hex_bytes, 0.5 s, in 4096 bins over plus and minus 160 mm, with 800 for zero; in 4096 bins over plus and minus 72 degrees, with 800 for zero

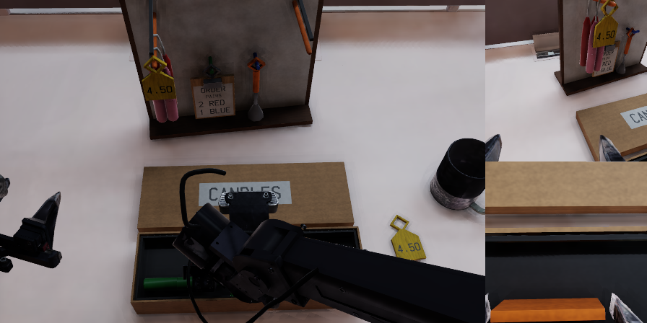R 3 669 291, 0 89 46, 100 0 1, 84. L -260 504 310, 26 26 93, 96 0 -27, 64. Camera 721, -1 82 58, 100 1 0

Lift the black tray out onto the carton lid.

7EF8008268008008000CF800800800800800800496
